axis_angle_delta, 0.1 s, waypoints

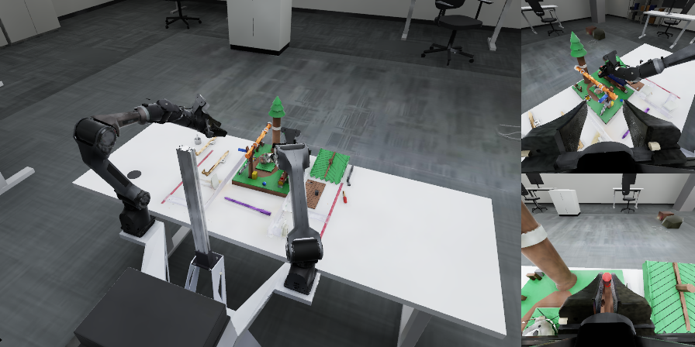R 578 -84 94, 90 2 -43, 2 -100 1, 12. L 323 132 277, 63 -57 -53, -68 -73 0, 58. Camera -614 -423 926, 72 31 -62, 38 -92 -1

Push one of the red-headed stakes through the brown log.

right position: 0.6 0.0 -2.2; rotation: 0.53 -0.78 -0.33 0.5; gripper: 0.0
left position: 0.0 0.0 0.0; rotation: -0.50 0.57 -0.65 0.2; gripper: 5.9
